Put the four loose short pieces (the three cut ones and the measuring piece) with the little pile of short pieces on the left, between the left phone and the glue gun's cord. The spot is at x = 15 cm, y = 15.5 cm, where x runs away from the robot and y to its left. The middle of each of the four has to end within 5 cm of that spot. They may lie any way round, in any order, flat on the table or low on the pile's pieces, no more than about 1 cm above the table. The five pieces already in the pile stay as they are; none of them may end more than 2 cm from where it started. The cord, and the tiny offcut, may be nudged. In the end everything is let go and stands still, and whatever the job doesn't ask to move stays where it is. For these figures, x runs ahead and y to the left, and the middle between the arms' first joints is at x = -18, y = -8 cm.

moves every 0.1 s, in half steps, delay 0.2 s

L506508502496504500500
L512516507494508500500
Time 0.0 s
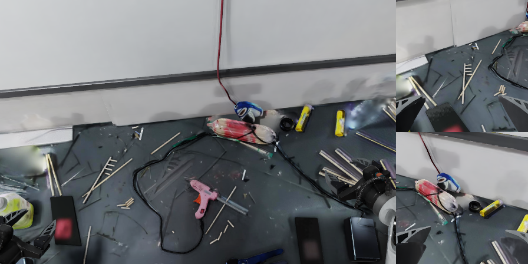C566 R605732329468557576590495542080e614727210 L404735294527559576594501466079e421729183

L526534516489512502493
L536546525483514506493
L555556541477518508489e440466528
L569562555476520512492e425462548
L586562561476522512490
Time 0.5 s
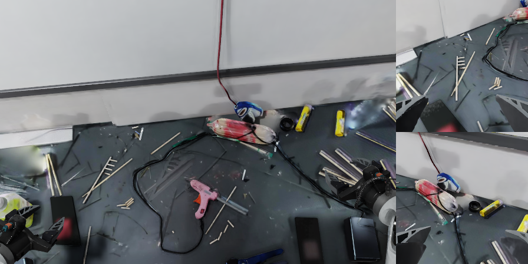C566 R605732329468557576590495542080e614727210 L409742299531567568591500458071e415726186

L594556567479522511493
L603546566483520511492
L607540561486516509495
L614536549486516509493
L615540540484516513495e440358655
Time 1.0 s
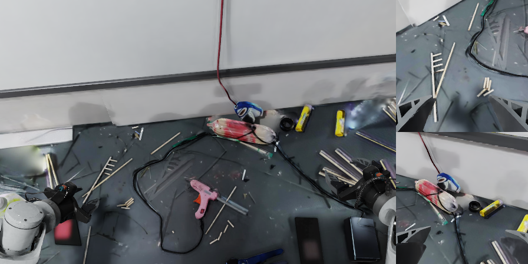C566 R605732329468557576590495542080e614727210 L434757317533581548582500443055e396711212

L618538527484514513494e474270687
L613538518485512516500e529254707
L617544503482512519493e572308706
L629548488482514519495e598388690
L630540475485518516492
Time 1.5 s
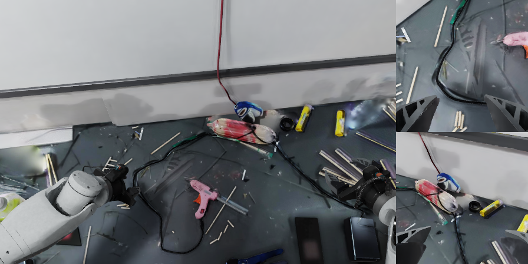C566 R605732329468557576590495542080e614727210 L463764325530589534576499435046e393676250

L622534468486516514494
L616532455486518514491
L612532445485520516494
L598532435484520519490
L588532429483522521492
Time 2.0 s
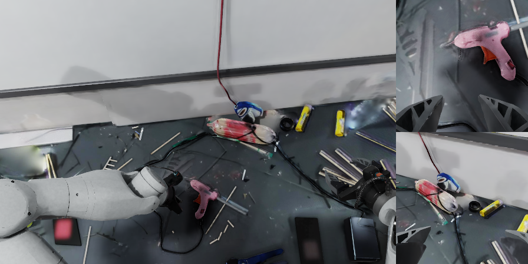C566 R605732329468557576590495542080e614727210 L494773314520596517566500425033e420663284

L563528437483522521490
L545524445485520522493
L525516463489514517493
L515510473494510510500e541508511
L506504490498504506500
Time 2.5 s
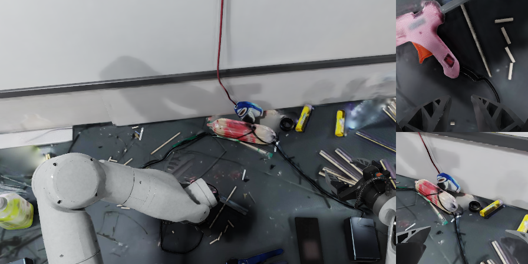C566 R605732329468557576590495542080e614727210 L508780299502600501552500415019e444663296

L506500496
hold
hold
hold
hold
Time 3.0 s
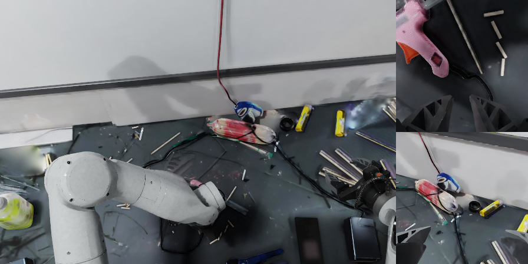C566 R605732329468557576590495542080e614727210 L509780297500600500551500414017e450664297

L507502494
L516504487
L535508471
L548510459
L553518452
L550524455
L531524471
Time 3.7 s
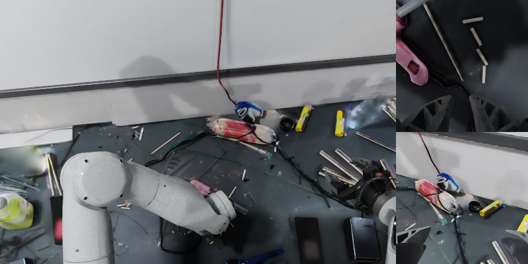C566 R605732329468557576590495542080e614727210 L517783290500600500551501414017e458665298

L513524488e529506498
L503514499e516498498
L497506503
L498500506
L499500504
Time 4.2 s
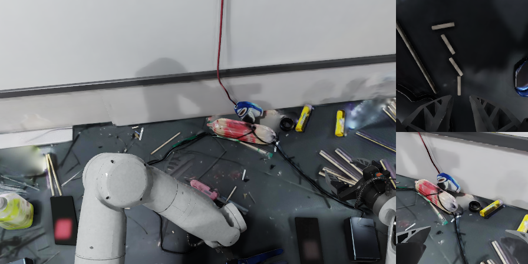C566 R605732329468557576590495542080e614727210 L522787285500600500551500414017e465668299

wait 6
L499510502
L499520502
L499534497
L500544496e527518502
L498536495e529508498
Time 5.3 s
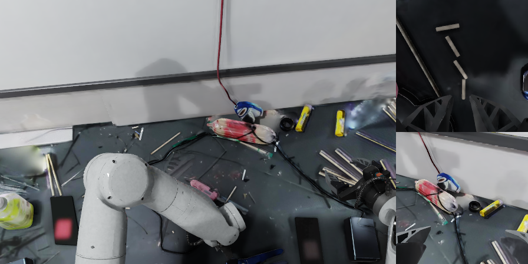C566 R605732329468557576590495542080e614727210 L521791287500600501551501414017e467669299

L496524499
L500512500
L501508496
L501504496498500499482
L500502496498502499482e508494497
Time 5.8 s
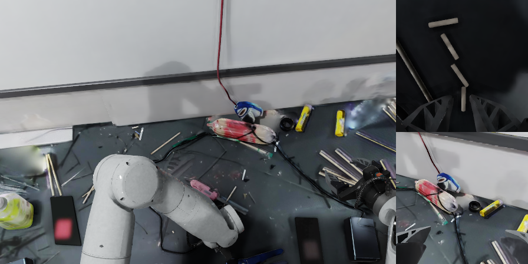C566 R605732329468557576590495542080e614727210 L521796287500600500551500414017e470671299

L499502497500500500495e508494497
hold
hold
hold
L499488497
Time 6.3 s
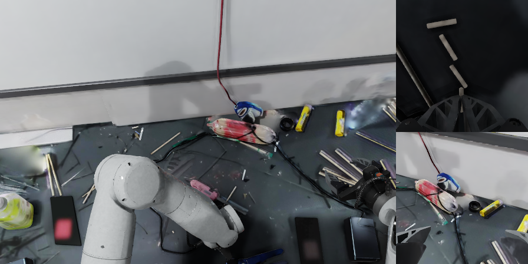C566 R605732329468557576590495542080e614727210 L522796286500600500551500414000e470670299

L499476497
L498446499
L495426502
L488444508
L479474509
L485492501
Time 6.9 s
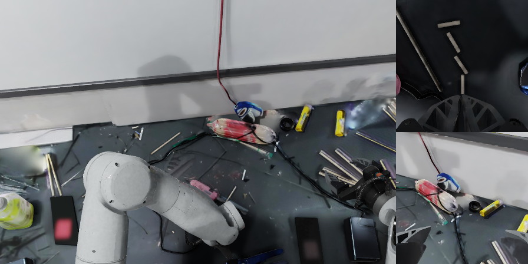C566 R605732329468557576590495542080e614727210 L520785287500600500551500414000e467663297

L494498500
hold
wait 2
L501508496500500500517
L506516496500500500517
L513534494499500502512
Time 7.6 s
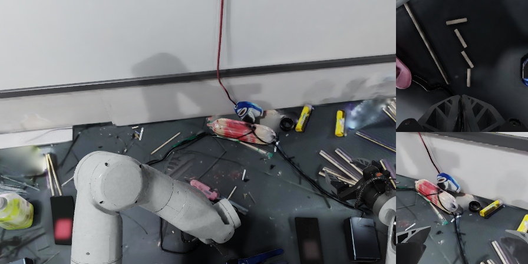C566 R605732329468557576590495542080e614727210 L518784287500600500551500414004e465662297

L517548494
L512550492
L504544495
L501532498
L501520498
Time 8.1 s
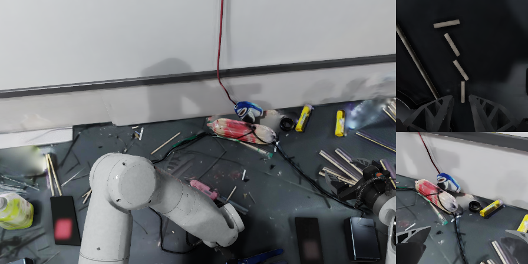C566 R605732329468557576590495542080e614727210 L521794287500600500551501414016e470668298

L501510498
L501508496
L501504496
hold
hold
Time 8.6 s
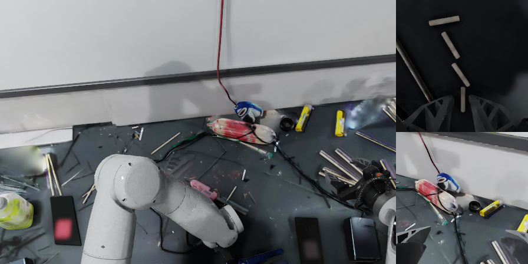C566 R605732329468557576590495542080e614727210 L521797286499600500551500414016e471671299

hold
L500502500
L501504498
L500504500498500499483
L500502500500500500483
L499500502500498500495
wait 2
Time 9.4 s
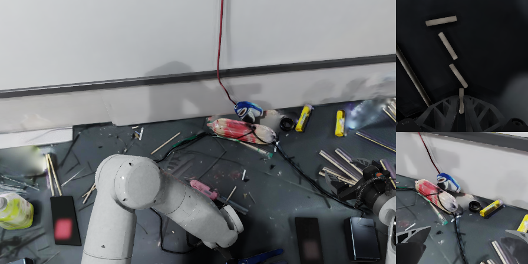C566 R605732329468557576590495542080e614727210 L521797286500600500551500414002e471671299

hold
L498486499
L498472499
L499444504
L498424506
L490444509
L481472510
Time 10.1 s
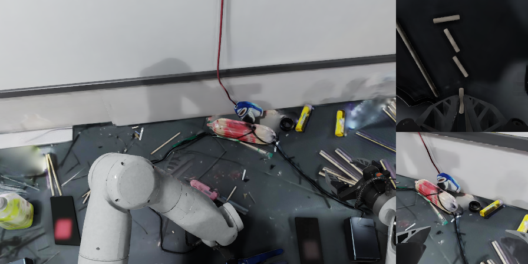C566 R605732329468557576590495542080e614727210 L520788286499600499552499415002e468666298

L485490505
L495496502
hold
hold
L487498506
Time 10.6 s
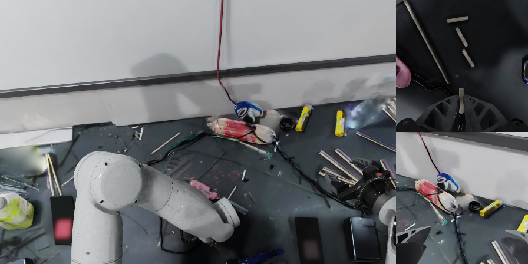C566 R605732329468557576590495542080e614727210 L517784287500600499552499414002e462661297

L472498511502498501498
L437500525502492501498
L412500534500488500498
L385500541500484500498
L374498543500484500498
L369500544499482502498
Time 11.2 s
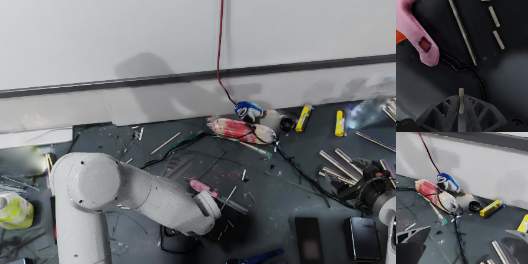C566 R605732329468557576590495542080e614727210 L500784295501600500557500418002e448659294

L370500546499482502498
L370500546500482500498e392506452
L370500548500482500498e397510445
L388524540500484500498
L404548538502486501498
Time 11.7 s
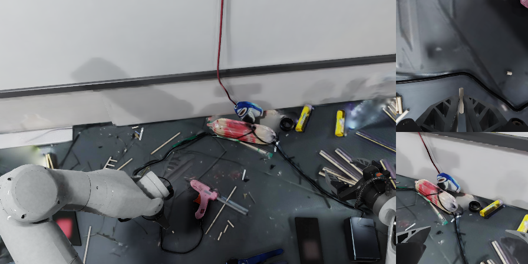C566 R605732329468557576590495542080e614727210 L467784306501600500568499427002e424659286

L446556518499492502498
L480552503
L499534497
L500520500
L501508503500500500514
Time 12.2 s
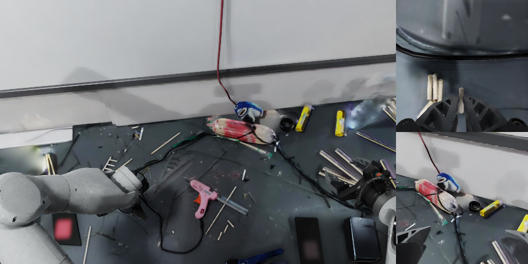C566 R605732329468557576590495542080e614727210 L455795311500600500573500431002e416665284

L501502503501500498509e494508498
L503500503501500498505e493506497
hold
hold
hold
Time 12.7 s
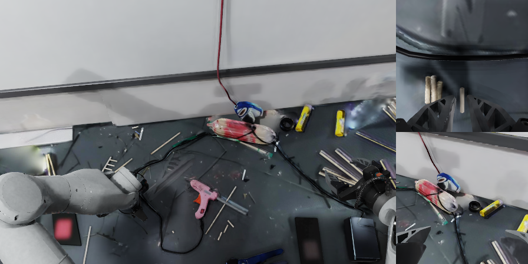C566 R605732329468557576590495542080e614727210 L455797311500600500573500431011e415667284

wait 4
L500484500
L500468500
L526444495500496500500
L550430487500494500500
L592450478503492499500
L621478470502488501500
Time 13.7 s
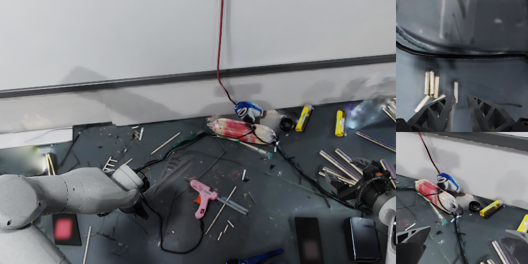C566 R605732329468557576590495542080e614727210 L459787309500600499575499434011e419663284

L634494458500490500500
L634498460500490500500e589514552
L632500459500490500500e591524548
L637502461501488498500
L637500461501488498505
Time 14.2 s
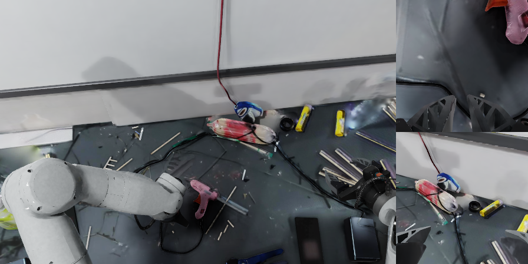C566 R605732329468557576590495542080e614727210 L491784300499600500584500445011e438662293

L636500460501488498505
L621508465501488498500e578560526
L609516469500490500500e562582524
L569526477498492499500
L533532487
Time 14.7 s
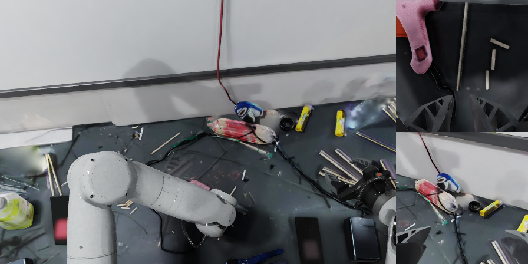C566 R605732329468557576590495542080e614727210 L522786292499600501590502456015e459671300

L505522498
L499508497
hold
Le493506502
L499510502
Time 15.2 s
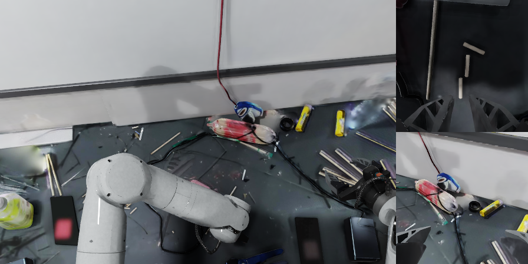C566 R605732329468557576590495542080e614727210 L527789290500600500590500457015e464679302

L500518500498502499500
L497528501
L496534500
L496528499
L498520499
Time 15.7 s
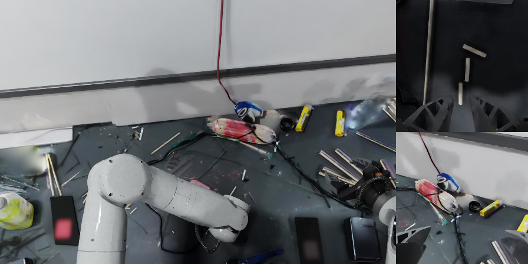C566 R605732329468557576590495542080e614727210 L527794290500600499590500456015e464681302

L498512499
L497508501e509494499
L497504501502502501484e507492498
L496500505502500501484
L497500503502500501495
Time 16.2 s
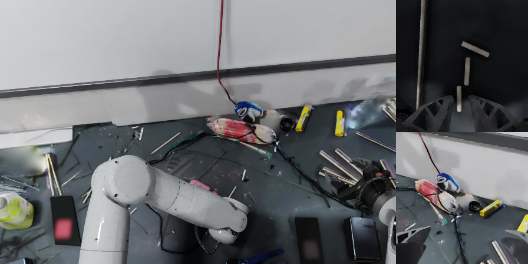C566 R605732329468557576590495542080e614727210 L527797290500600499590499456005e465683302

hold
hold
hold
L500488500
L500474500
L499446502
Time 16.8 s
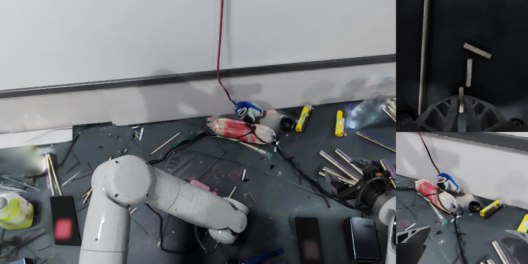C566 R605732329468557576590495542080e614727210 L526796290499600500590501456002e465681302

L497424503
L489444506
L482472508e460494499
L486490503e471508502
L499498497
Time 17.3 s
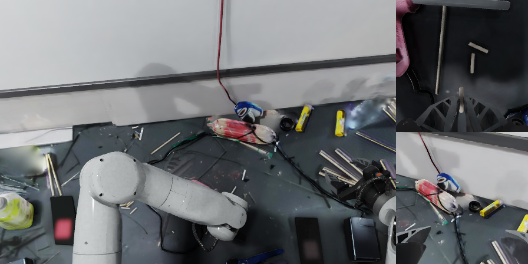C566 R605732329468557576590495542080e614727210 L523784292499600501590501456002e460675301

L503500497
hold
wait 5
L487500501
L473500504
L438500510
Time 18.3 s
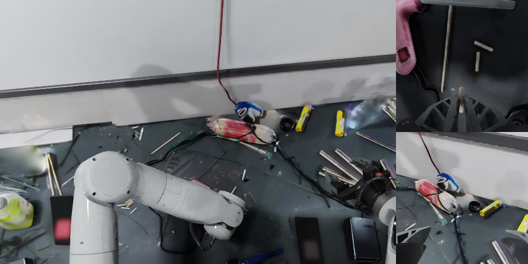C566 R605732329468557576590495542080e614727210 L522784292500600500590500456002e454675301

L412500517
L386500522499502502498
L373500524
L366502525
L367502521
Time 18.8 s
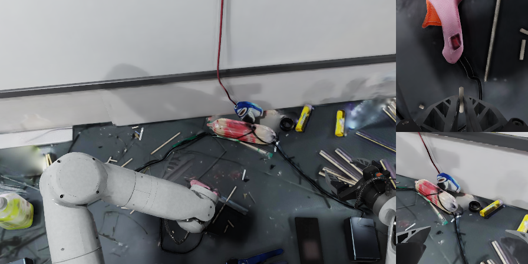C566 R605732329468557576590495542080e614727210 L500784297501600500589500454002e436672296

L367500521499500502498
L367500521
L369502522500500500498
L369502522
L390528519
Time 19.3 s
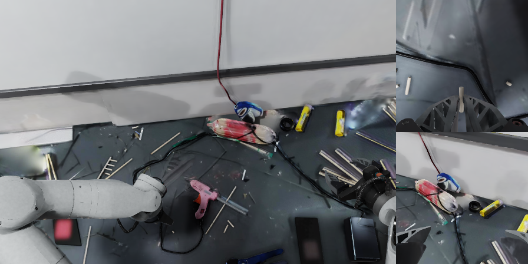C566 R605732329468557576590495542080e614727210 L466784303500600500588500452002e411671281

L412552517
L452556503
L482550495
L500532496
L500520496e512496518
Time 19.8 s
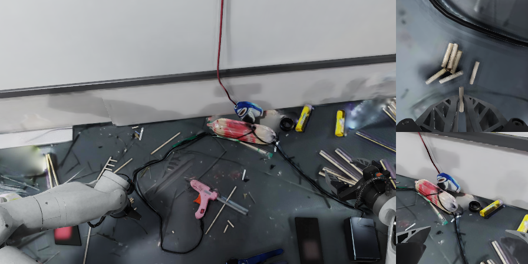C566 R605732329468557576590495542080e614727210 L448794307500600501588500453002e400676271

L501508498500502500514e510492513
L496502499499502502509
L497500501500500500505
hold
hold
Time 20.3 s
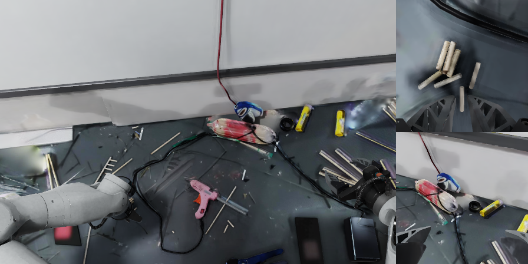C566 R605732329468557576590495542080e614727210 L448797306500600500588500452011e401676273

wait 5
L500486500
L500472500
L524446499
L545430496
L588448494
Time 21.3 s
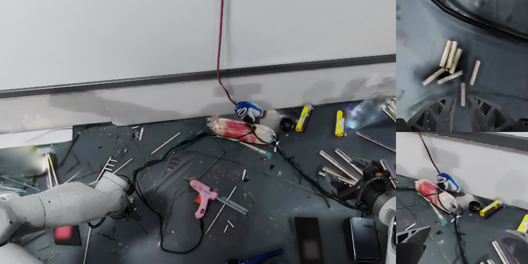C566 R605732329468557576590495542080e614727210 L449791306500600499589500454011e403673274

L619476491
L634494481
L635498479
L634500481
L635500484
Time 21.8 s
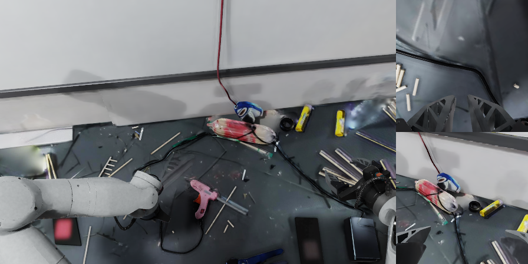C566 R605732329468557576590495542080e614727210 L477784303500600500589500454011e419668286

L635500484
L636500482
L638500483500502500505
L638500483501502498505
L622508485
